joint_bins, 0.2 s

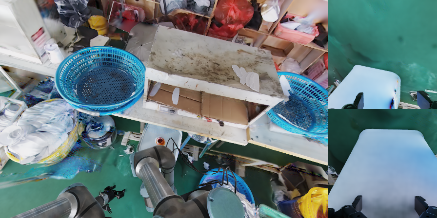R joints 92 46 70 -241 -114 29, 351 -265 320, 54 -38 -75, 57 82 0, 88. L joints 28 60 41 -233 -91 -29, 298 12 240, 30 -61 -73, 61 71 -35, 88. Camera 62 -60 1703, 48 -29 -83, -33 -93 13

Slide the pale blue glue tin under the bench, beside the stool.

122 128 129 126 133 121 255 128 128 128 128 128 128 255
